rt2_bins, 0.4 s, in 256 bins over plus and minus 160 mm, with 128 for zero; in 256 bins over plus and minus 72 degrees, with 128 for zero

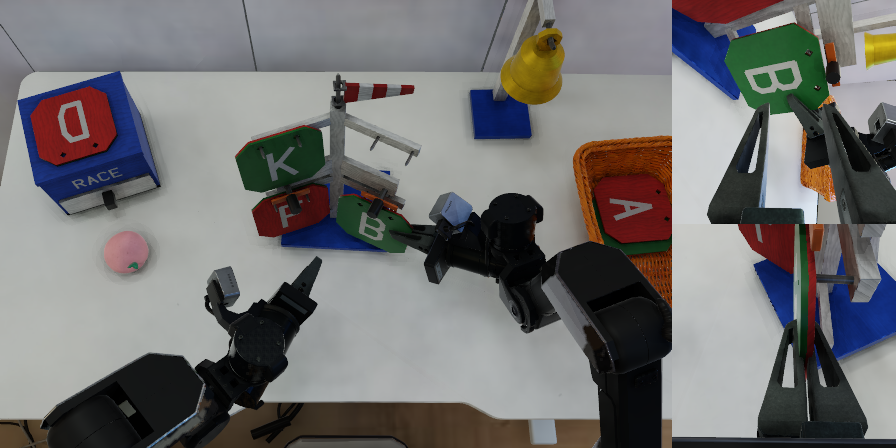R 392 -72 100, 39 86 -34, 89 -45 -12, 6. L 316 57 155, 85 -43 -29, 12 -40 91, 35. Camera 39 25 1035, 36 0 -93, -1 -100 0

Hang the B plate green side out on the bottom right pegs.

0 139 122 125 128 128 128 255 128 128 128 128 128 128 159
